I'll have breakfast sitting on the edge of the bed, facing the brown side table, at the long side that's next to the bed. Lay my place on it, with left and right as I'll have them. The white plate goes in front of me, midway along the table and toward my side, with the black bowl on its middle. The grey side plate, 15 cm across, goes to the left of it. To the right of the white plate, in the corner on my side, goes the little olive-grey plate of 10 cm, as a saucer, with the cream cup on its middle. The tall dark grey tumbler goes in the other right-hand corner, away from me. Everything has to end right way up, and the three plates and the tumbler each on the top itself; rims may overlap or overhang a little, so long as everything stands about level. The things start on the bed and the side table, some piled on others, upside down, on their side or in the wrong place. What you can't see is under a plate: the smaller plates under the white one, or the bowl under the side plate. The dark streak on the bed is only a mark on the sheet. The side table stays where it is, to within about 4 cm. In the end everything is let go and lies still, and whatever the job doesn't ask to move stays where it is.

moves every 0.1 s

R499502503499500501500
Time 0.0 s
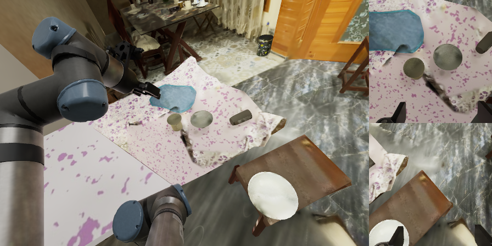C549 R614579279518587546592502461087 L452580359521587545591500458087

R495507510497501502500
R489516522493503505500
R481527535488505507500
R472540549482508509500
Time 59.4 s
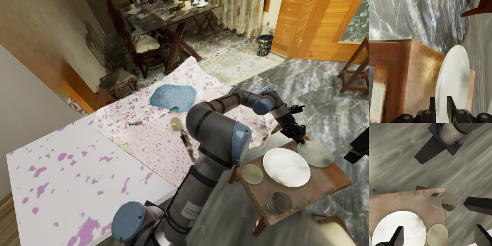C549 R593607290469591474411463475087 L618686349543560432533420450018

L493494511
L493494511
L494494509
L495491509
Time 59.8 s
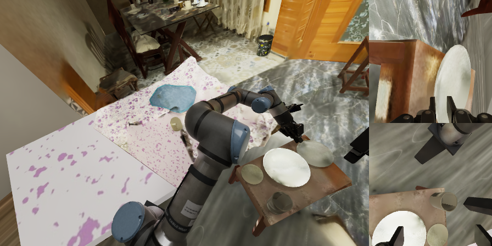C549 R593607290469591474411463475087 L616685351543560432533420450018

L495487509
L496483507501500500512
L496480506501500500512
L497481505501500500512
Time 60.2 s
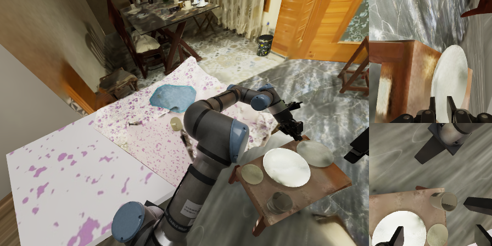C549 R593607290469591474411463475087 L615682353543560432533420450022

L498483504501500500512
L499488503
L499491502
L499494502
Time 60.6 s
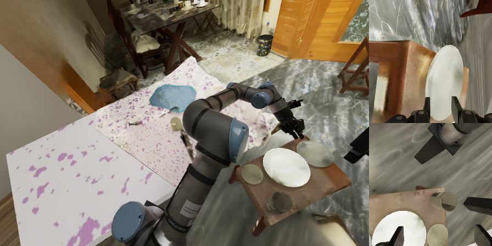C549 R593607290469591474411463475087 L615679353543560432533420450030

L499496502
L499497502
L499497502
L499497502
L500498501
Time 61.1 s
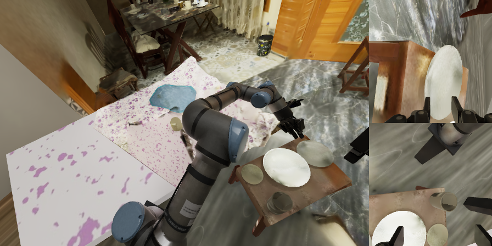C549 R593607290469591474411463475087 L615679354543560433533420450030

hold
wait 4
L489501512502500500500
L458501545508501501500
L408501590515502502500
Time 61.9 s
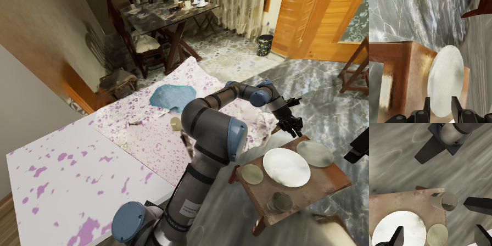C549 R593607290469591474411463475087 L612678358543562434533422447030

L413501583514502502500
L363500614520503505500
L390500587515502505500
L415500564511502504500
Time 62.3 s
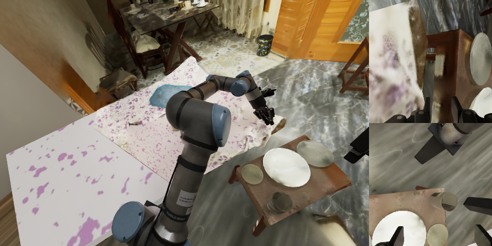C549 R593607290469591474411463475087 L586678382540572443534431436030

L370497582515504507500
L396498562511503505500
L334494585516506509500
L365494565512505508500
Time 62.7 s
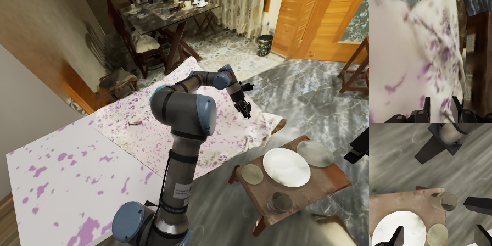C549 R593607290469591474411463475087 L558677400535580451535440428030

L395495547509504506500
L358491550510505509500
L389493536507504507500
L347489540508506510500
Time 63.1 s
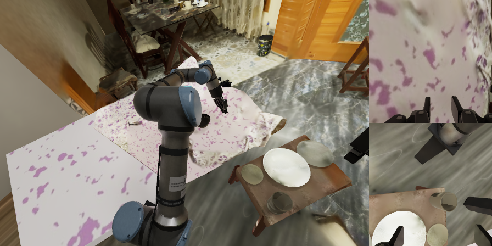C549 R593607290469591474411463475087 L528676413528586457535449422030

L380491528506505508500
L367489524506506509500
L386490517504505508500
L415493510503504506500
